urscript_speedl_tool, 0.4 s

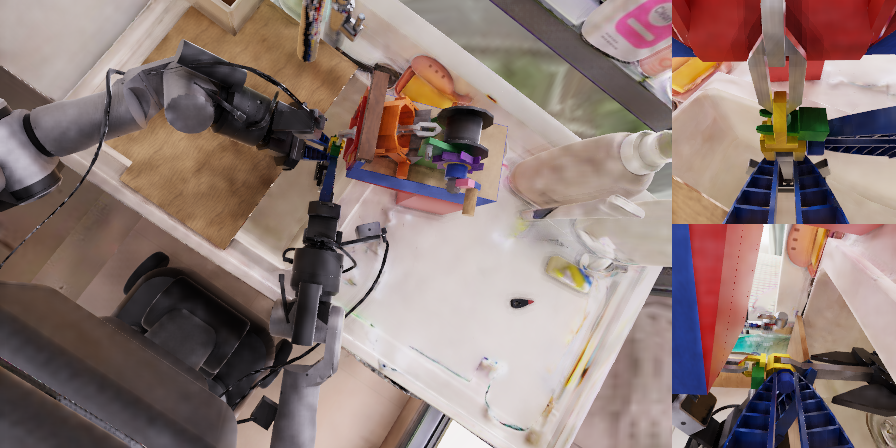R 98 679 167, 18 8 98, 13 99 -10, 17. L 97 710 199, 85 50 -16, -18 -2 -98, 12. Camera 743, 15 98 8, 99 -15 0

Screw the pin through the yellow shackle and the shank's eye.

speedl(in_tool([0.000, -0.001, 0.000, 0.01, 0.00, 0.00]), a=5) # right
rq_move(176) # right
speedl(in_tool([0.000, -0.003, 0.000, 0.01, 0.00, 0.00]), a=5) # left
rq_move(255) # left
